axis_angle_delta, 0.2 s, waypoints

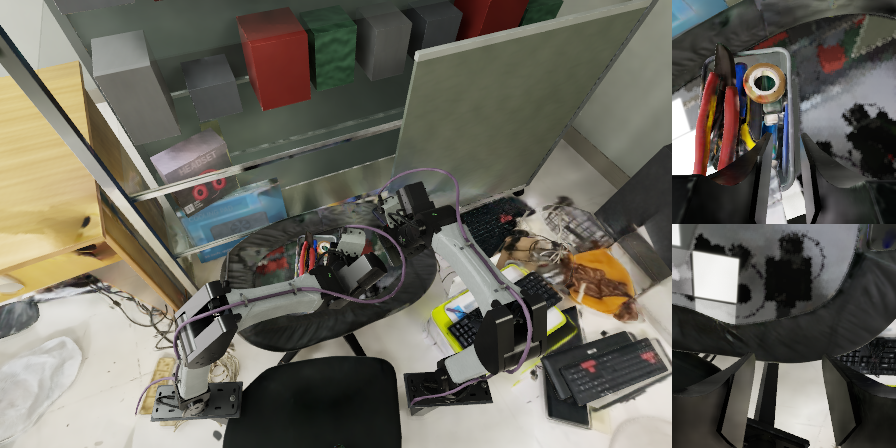R 301 -209 551, 35 21 -91, 49 -87 -1, 56. L 304 -47 531, 88 1 -48, -9 -98 -18, 22. Camera -150 -11 1383, 56 -4 -83, -5 -100 1

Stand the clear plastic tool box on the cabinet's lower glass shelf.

right position: -0.9 -2.9 0.2; rotation: -0.01 0.01 -1.00 11.3; gripper: 5.5
left position: -0.2 0.0 0.3; rotation: 0.55 -0.34 0.76 2.2; gripper: 2.2
